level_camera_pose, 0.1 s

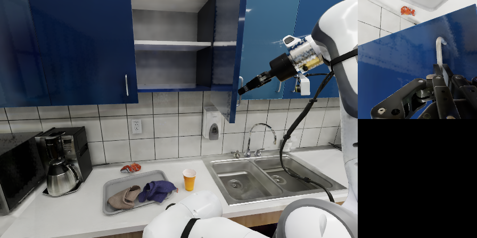R 225 74 603, -67 57 47, -57 0 -82, 8. Camera 751, 0 28 96, 100 0 0
R556519401433557547443500418008

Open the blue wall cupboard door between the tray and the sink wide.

R556519401433557548442500419000
